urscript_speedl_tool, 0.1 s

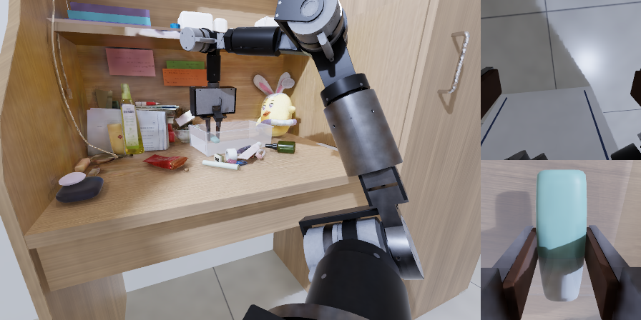R -95 163 777, -6 99 14, -87 1 -48, 25. L -355 315 -153, -3 100 -5, 28 -4 -96, 74. Base. Head -62 17. Camera 215, 0 31 95, 100 1 0

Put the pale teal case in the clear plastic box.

speedl(in_tool([0.010, -0.002, 0.055, 0.00, 0.00, 0.00]), a=5) # right
rq_move(190) # right
speedl(in_tool([0.000, 0.000, 0.000, 0.00, 0.00, 0.00]), a=5) # left
rq_move(0) # left
set_base([0.000, 0.000, 0.00])
set_head([0.00, 0.00])
